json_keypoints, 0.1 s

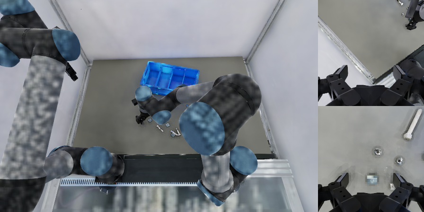R 283 109 16, 0 0 -100, 55 -84 0, 85. L 314 409 415, 1 -2 -100, -64 -77 1, 85. Camera -150 12 967, 48 3 -88, 0 -100 -4
{"right": {"points": [282.7, 109.6, 136.1, 254.3, 153.2, 15.9, 311.8, 65.4, 16.2]}, "left": {"points": [312.8, 411.2, 535.2, 280.0, 369.0, 415.7, 347.1, 449.6, 414.8]}}

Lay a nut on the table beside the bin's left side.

{"right": {"points": [284.2, 107.7, 131.3, 255.9, 151.4, 11.1, 312.9, 63.2, 11.5]}, "left": {"points": [312.9, 411.1, 535.3, 280.1, 368.9, 415.8, 347.2, 449.5, 414.9]}}
